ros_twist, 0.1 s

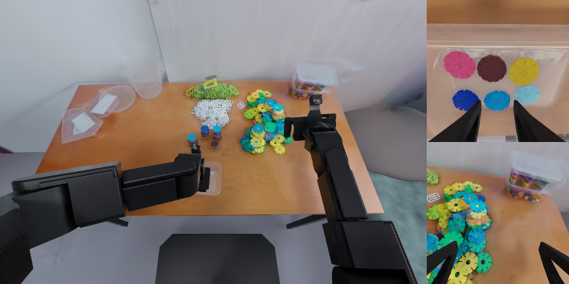R 605 -277 130, 85 -10 -52, -2 -99 17, 99. L 406 85 19, -4 1 -100, -6 -100 -1, 39. Base. Camera 219 25 641, 50 0 -87, 0 -100 0

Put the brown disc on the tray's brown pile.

right_twist: {linear: {x: 0.000, y: 0.000, z: 0.000}, angular: {x: 0.00, y: 0.00, z: 0.00}}
right_gripper: {position: 0.099}
left_twist: {linear: {x: -0.004, y: 0.011, z: 0.000}, angular: {x: 0.04, y: 0.03, z: 0.09}}
left_gripper: {position: 0.039}
cmd_vel: {linear: {x: 0.000, y: 0.000}, angular: {z: 0.00}}
